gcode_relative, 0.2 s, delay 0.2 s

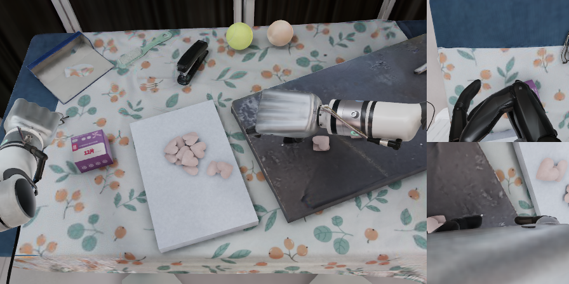R 418 -35 78, 2 16 -99, 12 98 16, 44, tips -14 92 126, -24 130 141, -27 82 85, -45 82 84, -55 84 62. L 371 417 105, -13 11 -99, 99 -2 -13, 52, tips 31 87 124, 48 130 135, 39 81 78, 58 80 75, 65 81 53. Camera 21 16 740, 50 8 -86, 4 -100 -7

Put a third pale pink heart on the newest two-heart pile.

T1 G91 G1 X-4.5 Y29.2 Z-0.6 A1.1 B-1.4 C2.1 S44.1
T2 G91 G1 X0.0 Y0.0 Z0.0 A0.0 B0.0 C0.0 S55.5
